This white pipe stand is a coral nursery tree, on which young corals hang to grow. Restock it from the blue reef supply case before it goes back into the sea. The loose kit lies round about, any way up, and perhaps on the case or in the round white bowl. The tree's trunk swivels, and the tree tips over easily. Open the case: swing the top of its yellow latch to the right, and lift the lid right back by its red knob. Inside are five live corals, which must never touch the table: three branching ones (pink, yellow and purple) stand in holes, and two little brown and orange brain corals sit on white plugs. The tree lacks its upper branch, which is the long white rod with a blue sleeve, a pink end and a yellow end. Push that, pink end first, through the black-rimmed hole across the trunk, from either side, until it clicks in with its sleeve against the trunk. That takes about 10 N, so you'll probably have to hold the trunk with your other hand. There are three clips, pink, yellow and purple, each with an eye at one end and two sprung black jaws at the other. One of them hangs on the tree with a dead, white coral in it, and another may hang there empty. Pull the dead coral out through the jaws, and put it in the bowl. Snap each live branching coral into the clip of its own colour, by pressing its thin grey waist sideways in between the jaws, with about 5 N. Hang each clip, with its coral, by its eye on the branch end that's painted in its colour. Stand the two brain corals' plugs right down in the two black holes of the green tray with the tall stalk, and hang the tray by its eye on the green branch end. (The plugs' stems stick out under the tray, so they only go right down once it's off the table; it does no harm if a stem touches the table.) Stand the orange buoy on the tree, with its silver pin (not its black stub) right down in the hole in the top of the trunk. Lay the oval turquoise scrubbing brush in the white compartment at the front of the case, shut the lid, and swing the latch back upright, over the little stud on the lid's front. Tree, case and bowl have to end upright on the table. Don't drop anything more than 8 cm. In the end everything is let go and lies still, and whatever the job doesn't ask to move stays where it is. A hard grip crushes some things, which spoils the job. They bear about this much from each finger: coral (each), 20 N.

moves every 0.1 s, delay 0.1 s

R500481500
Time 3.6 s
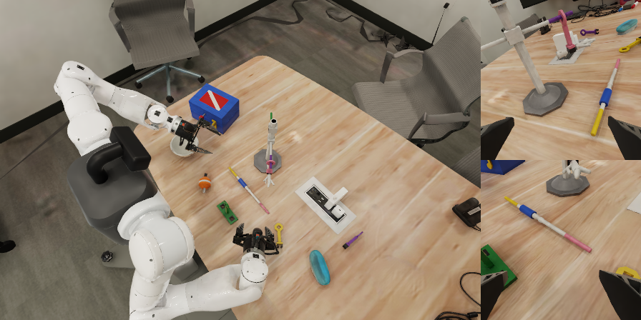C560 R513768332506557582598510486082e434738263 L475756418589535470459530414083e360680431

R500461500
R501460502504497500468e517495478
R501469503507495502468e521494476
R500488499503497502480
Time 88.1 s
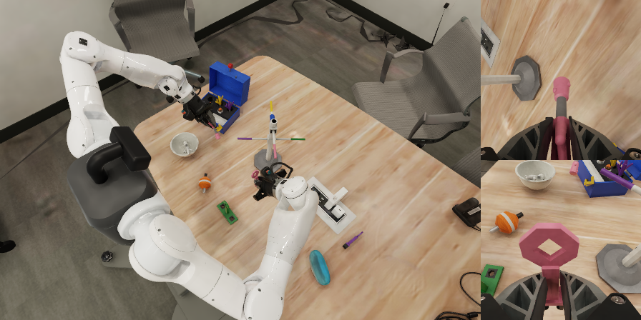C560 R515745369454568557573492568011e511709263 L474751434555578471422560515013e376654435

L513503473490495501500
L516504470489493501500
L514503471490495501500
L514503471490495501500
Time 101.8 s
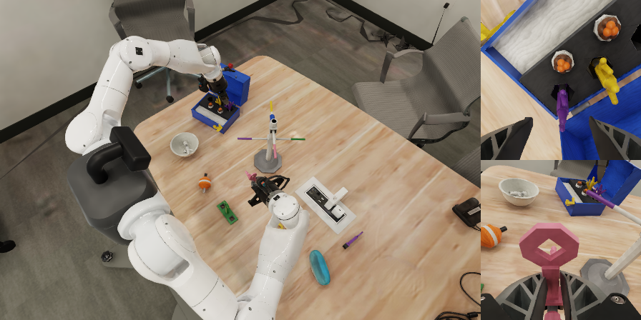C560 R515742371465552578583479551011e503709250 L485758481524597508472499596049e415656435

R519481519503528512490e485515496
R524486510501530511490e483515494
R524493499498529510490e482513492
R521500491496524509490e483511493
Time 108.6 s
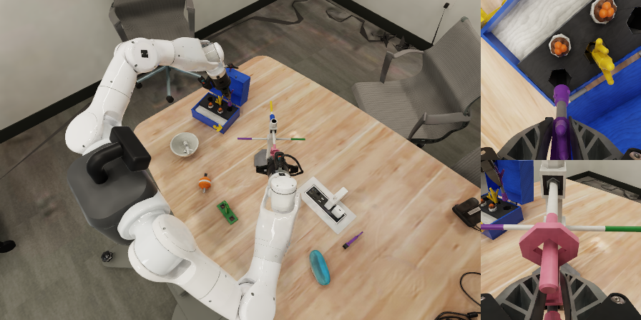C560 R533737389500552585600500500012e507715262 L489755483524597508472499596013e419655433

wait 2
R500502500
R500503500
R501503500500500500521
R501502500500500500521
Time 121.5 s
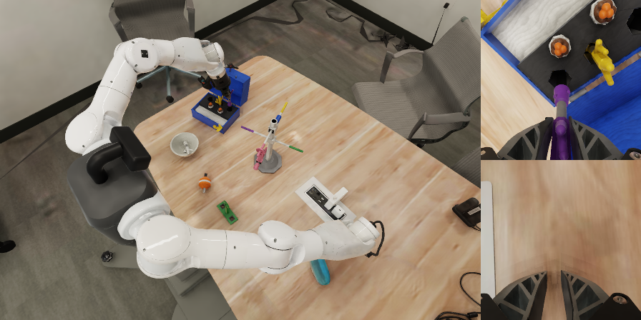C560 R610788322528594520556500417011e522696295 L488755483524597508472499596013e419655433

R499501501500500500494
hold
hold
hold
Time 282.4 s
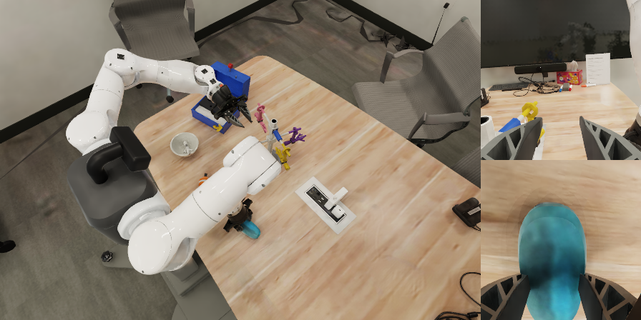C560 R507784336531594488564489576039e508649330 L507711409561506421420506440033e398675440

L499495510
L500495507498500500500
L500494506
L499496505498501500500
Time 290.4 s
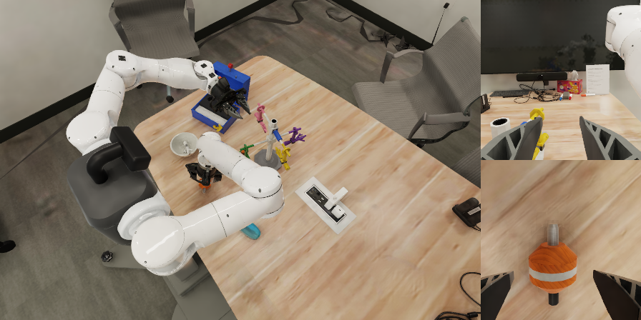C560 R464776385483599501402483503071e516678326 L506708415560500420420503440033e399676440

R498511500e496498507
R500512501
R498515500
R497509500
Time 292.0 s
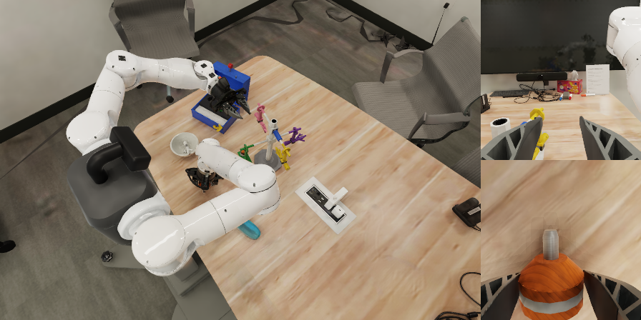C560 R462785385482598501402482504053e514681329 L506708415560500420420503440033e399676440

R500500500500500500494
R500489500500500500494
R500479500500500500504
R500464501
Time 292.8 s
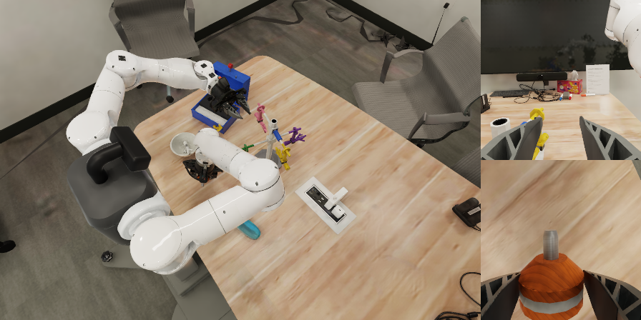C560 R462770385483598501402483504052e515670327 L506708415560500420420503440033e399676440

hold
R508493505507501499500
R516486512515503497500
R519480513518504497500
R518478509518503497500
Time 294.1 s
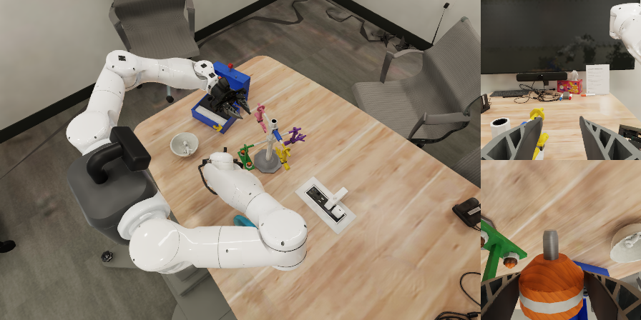C560 R487744393500577563401493509052e525666290 L506708415560500420420503440033e399676440

R523468507517503497500
R525467510518503496500
R525467512518503496500
R527467513518504497500
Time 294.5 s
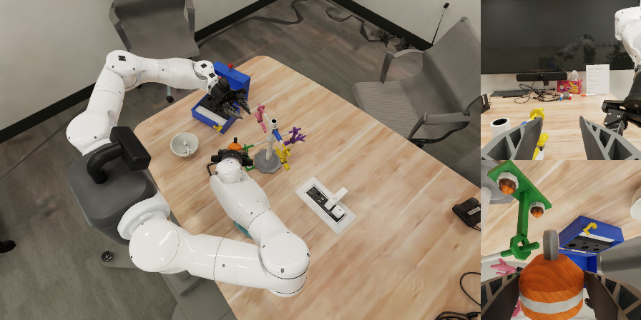C560 R498729397509555583401497512052e524668277 L506708415560500420420503440033e399676440

R529468515518504497500
R532469517518503497500
R534468521518503496500
R537468523518504496500
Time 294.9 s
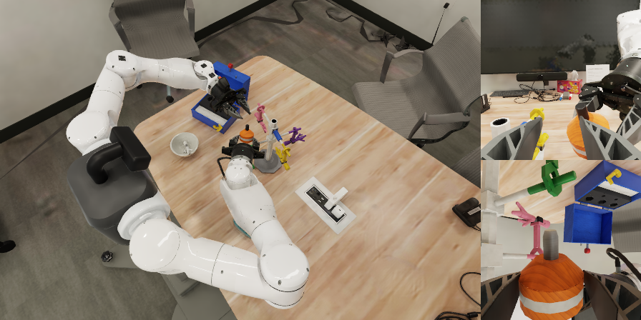C560 R509717403514534593401498516052e524669273 L506708415560500420420503440033e399676440

R538470525517504497500
R540472526516503497500
R528481518510502497500
R515491509505502498500
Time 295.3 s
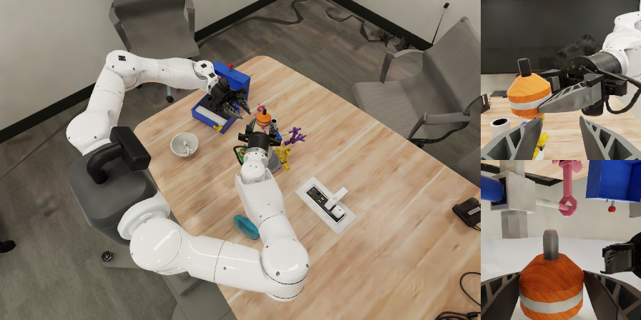C560 R524705412520512597402499520052e524672276 L506708415560500420420503440033e399676440

R506494505503500500500
R507495505503500500500
R507495505
R505496504502500499500
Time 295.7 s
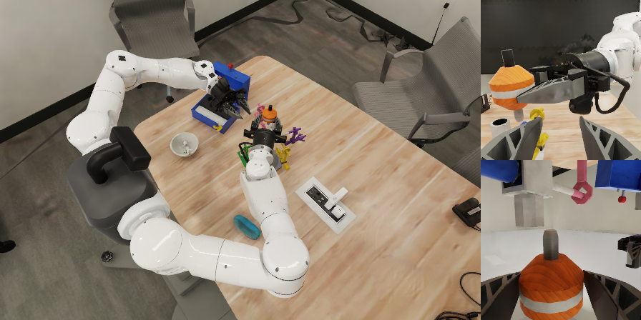C560 R528703415521507598402499521052e525672278 L506708415560500420420503440033e399676440

R505495504
R504496504502500500500
R503496503
R503497503502500500500
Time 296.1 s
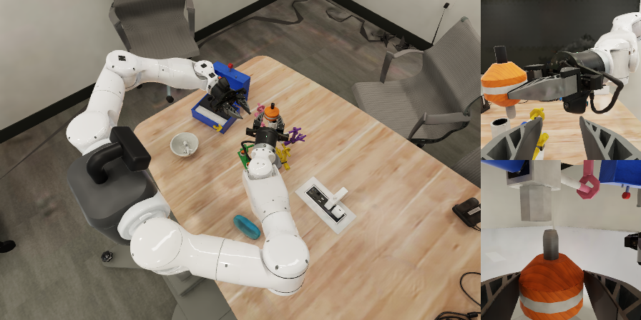C560 R530702415521505598402499521052e525672279 L506708415560500420420503440033e399676440

R503496503
R503497503502500499500
R503496503
R503497503
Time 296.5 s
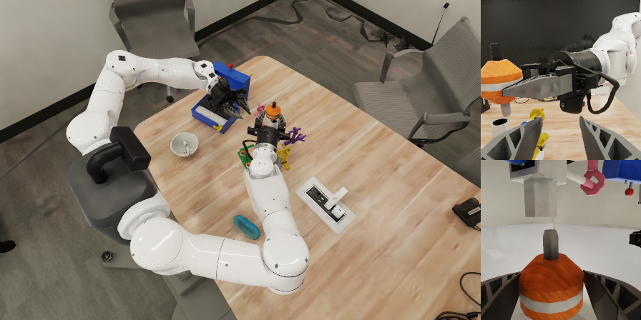C560 R531701416521503598402500521052e525673280 L506708415560500420420503440033e399676440

R503496503502500500500
R503497503
R503497503
R503496503502500500500
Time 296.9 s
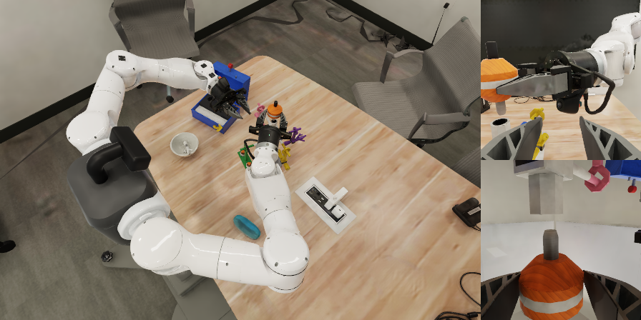C560 R532701417522502598402499522052e525673281 L506708415560500420420503440033e399676440

R503496503
R501498502
R500498502
R500498501
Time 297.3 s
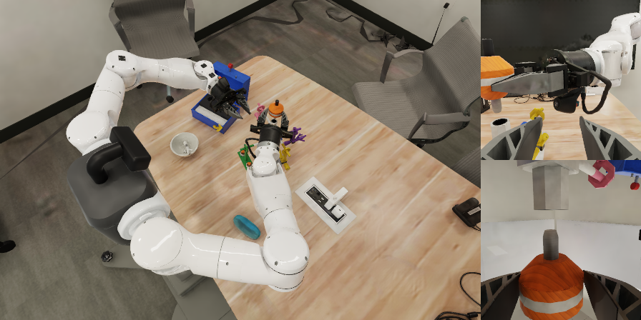C560 R533700418522501598402499522052e525673281 L506708415560500420420503440033e399676440

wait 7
L498511490503499500500
L495522480507497499500
L491527474508497499500
L493516483505498499500
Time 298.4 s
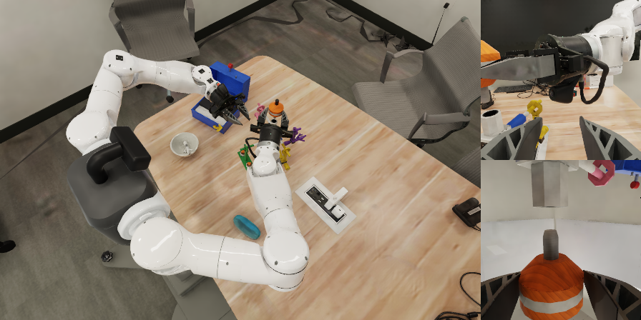C560 R533699418522500598402499522052e525673281 L505715409564506423423510437033e395676440

L494515481505498500540
L494520477507497501540
L490523470508497502530
L493514480505498501511
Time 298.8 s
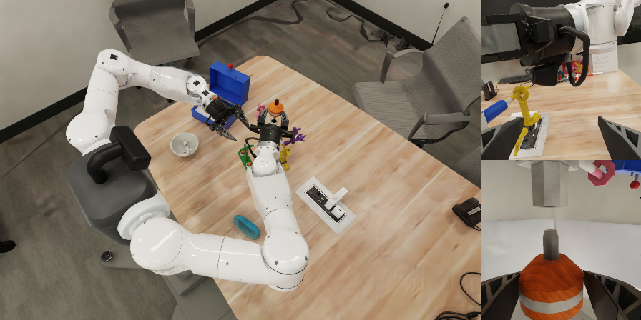C560 R533699418522500598402499522052e525673281 L503722402566513426425515435069e391675440

L493513479504499502500
L493519476507497504500
L490521469507497504500
L493513479504498502500
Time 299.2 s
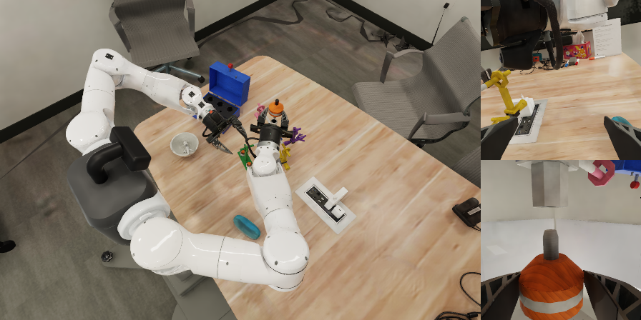C560 R533699418522500598402499522052e525673281 L500729394569522431427518434076e387674440

L493514479504498504500
L493519475506496506500
L490520468506497506500
L493513478503499504500
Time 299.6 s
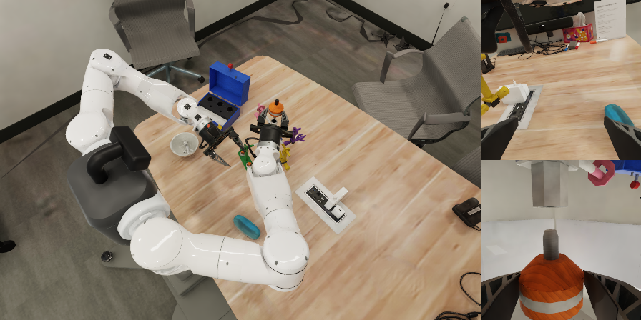C560 R533699418522500598402499522052e525673281 L497737383571533437430519431076e386674440

L495514478503498505500
L495520474505496507500
L491523465505498508500
L494515477503499505500
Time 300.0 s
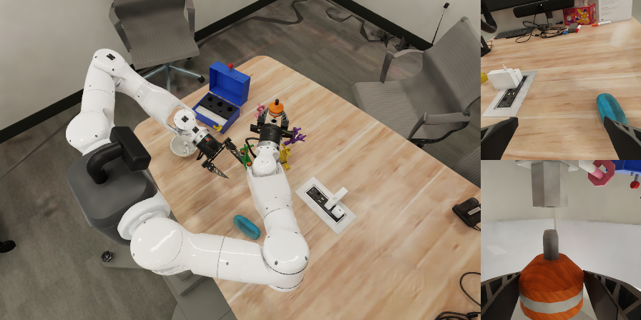C560 R533699418522500598402499522052e525673281 L496743376571542443432519429076e388675440

L496515477502499506500
L497522475504497508500
L495524466503498509500
L497514476502499506500
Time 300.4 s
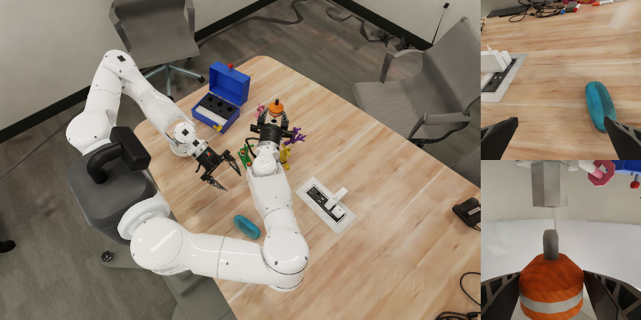C560 R533699418522500598402499522052e525673281 L494752367568552449433516427076e396676440

L500514477501499507500
L503520475501498509500
L502522470501499509500
L502515478501499506500
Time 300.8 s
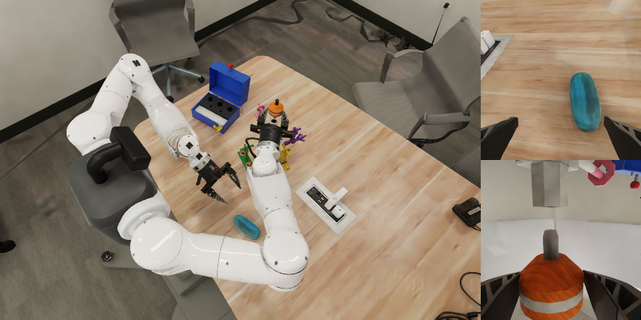C560 R533699418522500598402499522052e525673281 L494759358563561452434509425076e407679439

L503512482501500505500
L505512484500500505500
L505510484499500505500
L504508488500499504500
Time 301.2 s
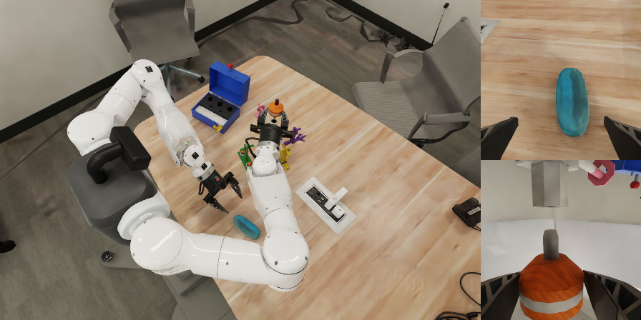C560 R533699418522500598402499522052e525673281 L495765350558567453435504424076e417683436

L504506490500499503500
L503506491
L503505493500500502500
L502504494
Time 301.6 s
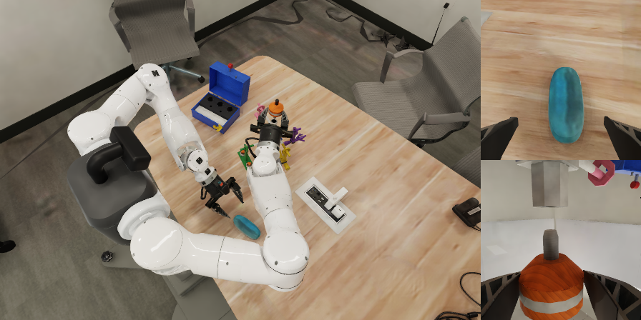C560 R533699418522500598402499522052e525673281 L496767348556569454435502424076e422685435

L502503494500500501500
L501504494500500502500
L502504494
L502502496
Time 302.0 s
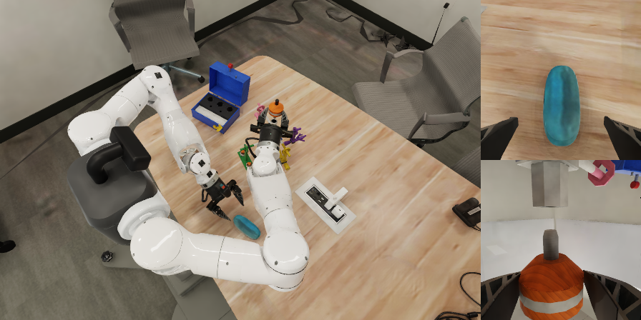C560 R533699418522500598402499522052e525673281 L497769346554570454435500424076e424686433

hold
hold
hold
R500502500 L503504497
R500504499 L506509495499500500500
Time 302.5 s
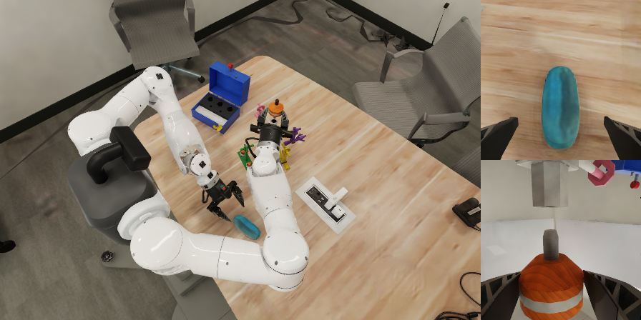C560 R533700418522500598402499522052e525673281 L497770345554570454435500424076e426687432

R500506499501500499500 L507511494
R500506499 L507511494
R500505499 L504507495
R500503500 L505507495499500500500
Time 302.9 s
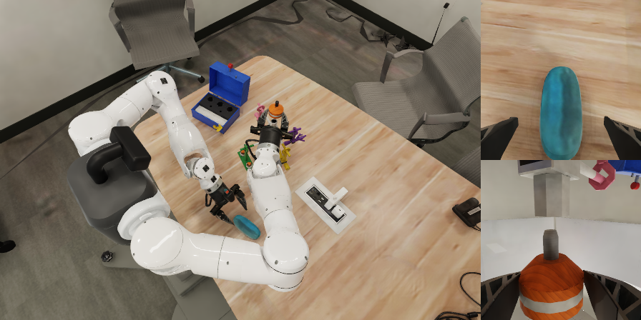C560 R533701417521499598402499521052e525674281 L500774343554570454435500424076e428690430

R500504500 L507509495
R500505500 L507511494
R499505500 L507511493499500500500
R500503500 L504507495
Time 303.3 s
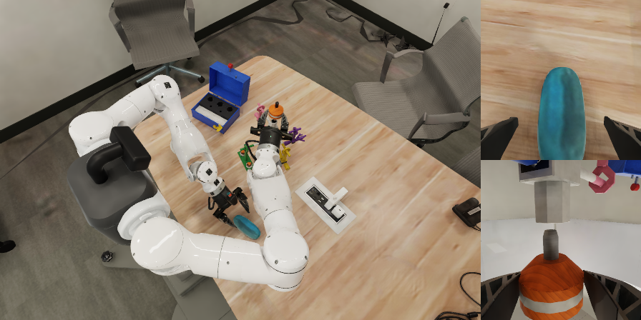C560 R533702417522499598402499522052e525675282 L502777341554570453436499423076e431692428

R500504500 L504506495
R500506500 L507508494
R499507500 L507509492
R499507500 L507509493
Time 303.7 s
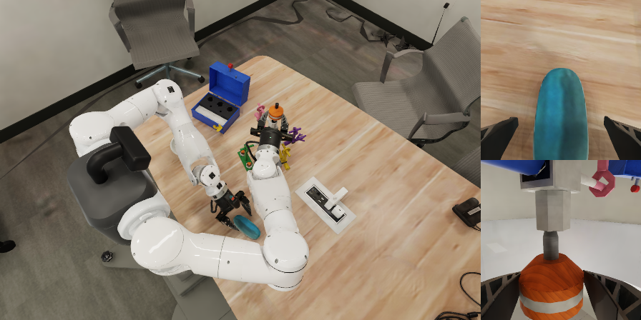C560 R534704417522499598402499522052e525675282 L505781339554570453436498423076e433695426

R499507501 L508510492
R500506500 L506507494
R501504500 L504505495
R501503500 L504505496
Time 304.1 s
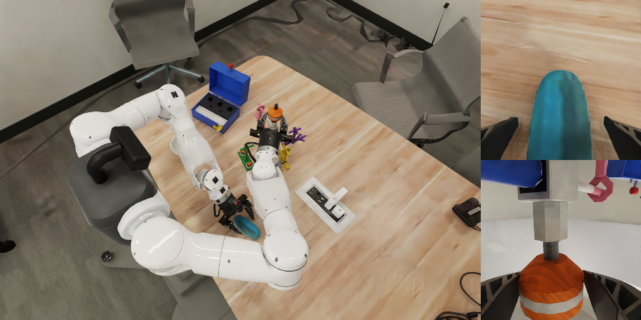C560 R533705418521499598402499521053e525676283 L507784337554570453436498423076e436698423

L502503497
L501501498
L500500499500501500494
L500499499500501500494
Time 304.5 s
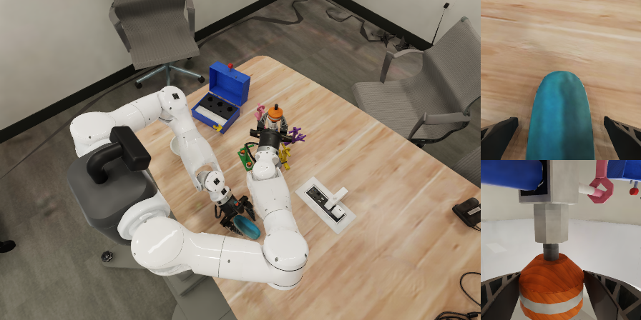C560 R533706418521499598402499521053e525676283 L508785336554570453436498423075e437698422

L500499499500500500487
L500499500500500500487
L500500500500500500487
L500500500500501500487
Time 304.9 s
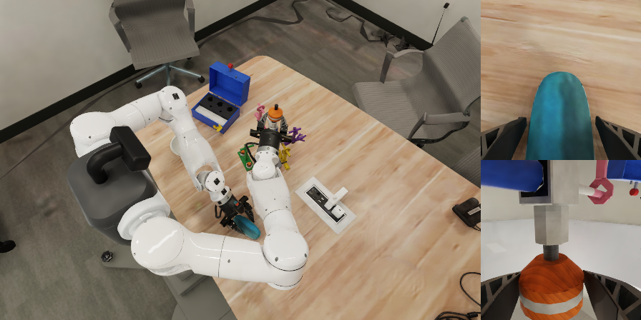C560 R533706418521499598402499521053e525676283 L508785336554570453436498423057e437698422

L500500500500500500487
L500500501500500500487
L499500500500500500487
L499500500500500500487
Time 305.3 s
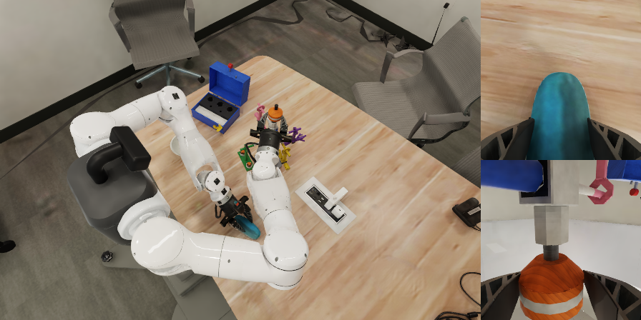C560 R533706418521499598402499521053e525676283 L508785336554569453436498424042e437698422

L500500500500500500487
L500501500500500500487
L500500500500500500487
L500500500500500500494
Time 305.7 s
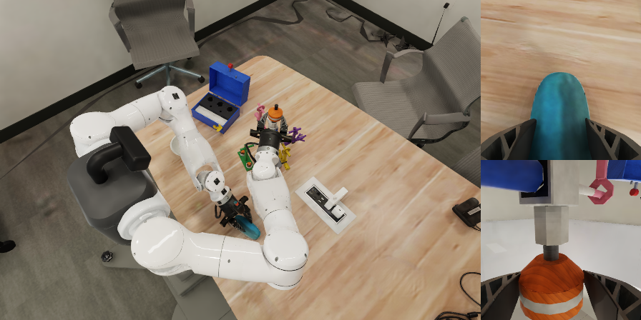C560 R533706418521499598402499521053e525676283 L508785336554569453436498424039e437698422

L500500500500500500494
L500494500500500500494
L500489500500500500504
L501486500
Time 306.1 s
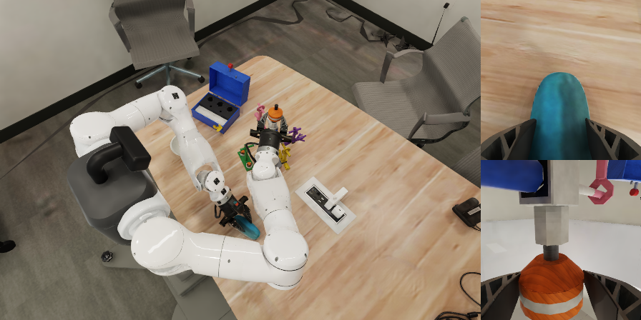C560 R533706418521499598402499521053e525676283 L508784336554570453435498424039e437698423

L502487501
L501491501
L501491501
L501491500
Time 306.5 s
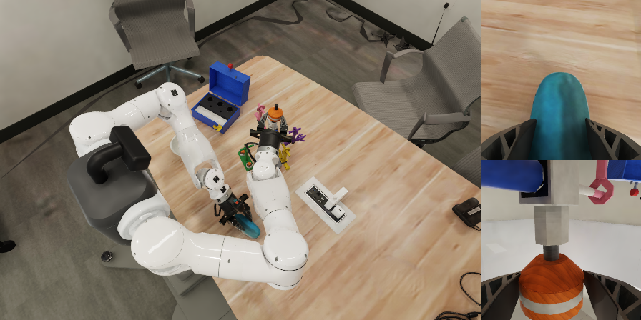C560 R533706418521499598402499521053e525676283 L508780336554570453435498424039e436696424

L502490500
L501491501
L501491501
L502492501
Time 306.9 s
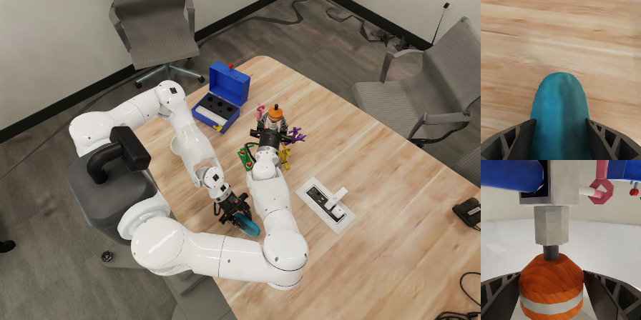C560 R533706418521499598402499521053e525676283 L508777336554570453435498424039e436694424

L502492500
L501493500
L501494500
L501494501
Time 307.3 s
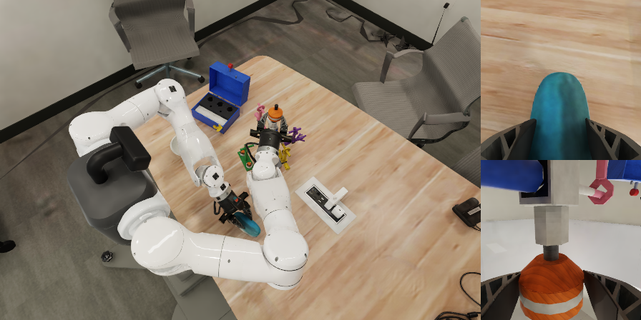C560 R533706418521499598402499521053e525676283 L508775336554570453435498424039e436693425

L501494501
L501494501
L501494501
L502494501
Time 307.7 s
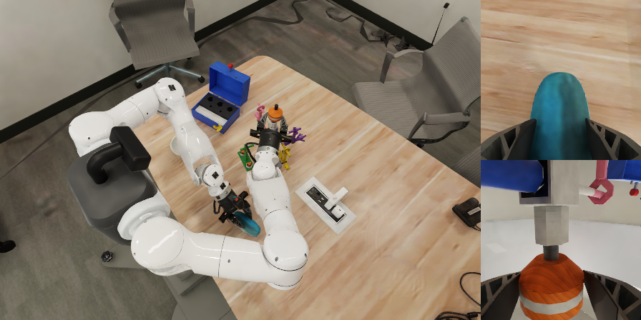C560 R533706418521499598402499521053e525676283 L508773336554570453435498424039e436692425

L502494500
L501494500
L501494501
L501495501
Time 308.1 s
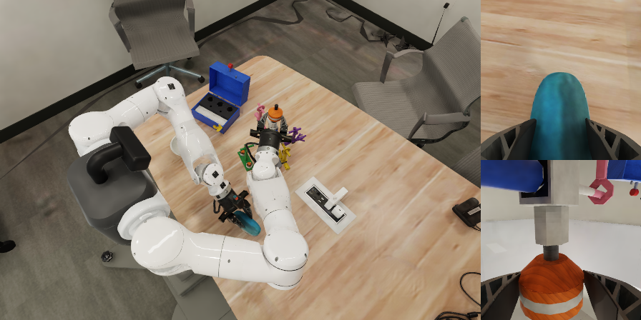C560 R533706418521499598402499521053e525676283 L508771336554570453435498424039e436691426

L501496501
L501498500
L501498501
hold
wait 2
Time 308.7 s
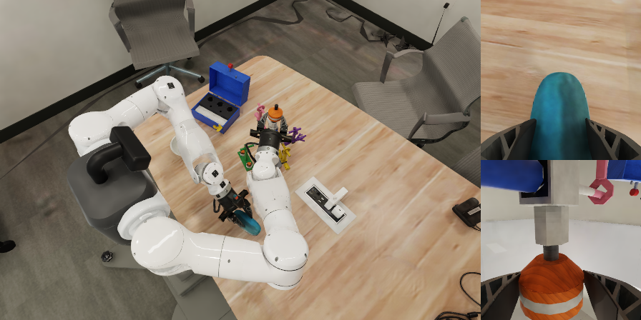C560 R533706418521499598402499521053e525676283 L508770336554570453435498424039e435691426

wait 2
R500502500
R500505500
R500507500
R500506500
R500503500
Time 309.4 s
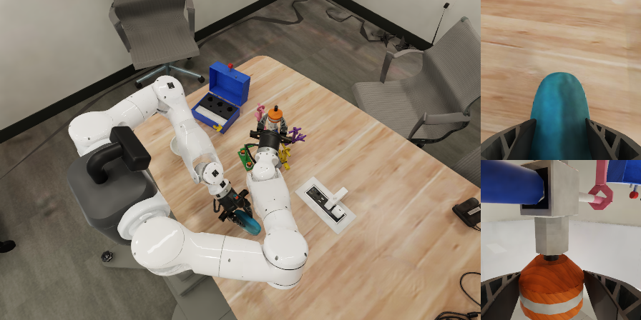C560 R533708418521499598402500521053e525677283 L508770336554569453436498424039e435691426

hold
R500500500500500500524
R500500500500500500524
R498499500500500500516
